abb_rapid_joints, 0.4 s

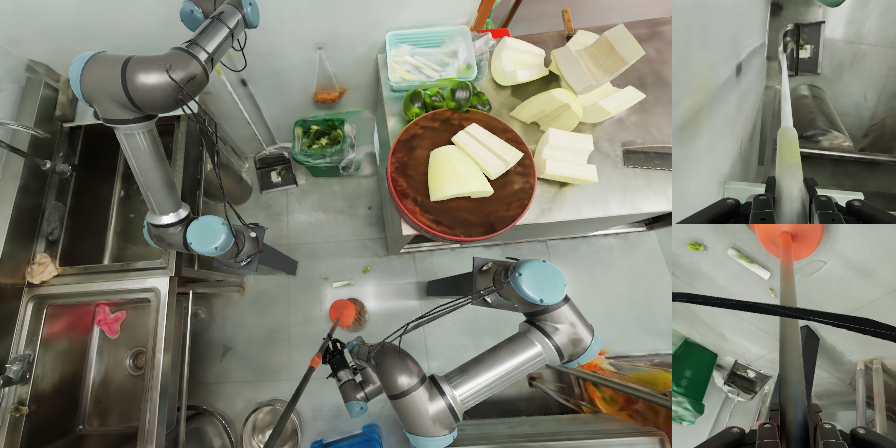R joints 217 1 75 -170 -145 69, -311 111 -358, 63 53 -57, -74 64 -23, 25. L joints 89 -51 71 -101 -65 -110, 703 688 119, -13 42 -90, -95 -30 -1, 24. Camera -107 -1 984, 24 11 -97, 15 -99 -8
T_ROB_R: MoveAbsJ [216.9,0.6,74.7,-169.5,-145.2,68.6], vmax, fine, tool0;
T_ROB_R: g_MoveTo 24.6;
T_ROB_L: MoveAbsJ [89.3,-51.3,70.8,-101.3,-65.2,-109.7], vmax, fine, tool0;
T_ROB_L: g_MoveTo 24.4;

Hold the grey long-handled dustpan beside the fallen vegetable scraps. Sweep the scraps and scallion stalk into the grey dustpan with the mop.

T_ROB_R: g_MoveTo 0.3;
T_ROB_L: MoveAbsJ [89.4,-51.0,70.2,-100.6,-65.3,-109.7], vmax, fine, tool0;
T_ROB_L: g_MoveTo 0.0;
